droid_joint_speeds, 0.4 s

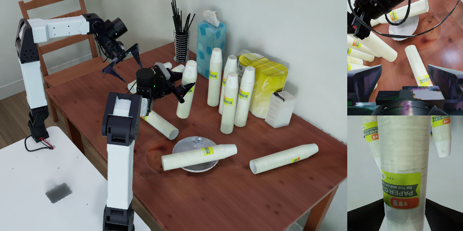R joints 41 111 71 42 52 10, 470 -56 272, 99 -16 1, 15 96 22, 47. L joints -11 94 89 -59 43 -79, 348 128 251, 20 -72 -66, -81 26 -53, 79. Camera -237 -854 988, 48 60 -64, 78 -62 0

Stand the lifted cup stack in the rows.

[-0.06, 0.50, 0.72, -0.21, 0.19, -0.11, 0.68, 0.21, -0.19, -0.29, 0.30, 0.04, 0.24, 0.09]
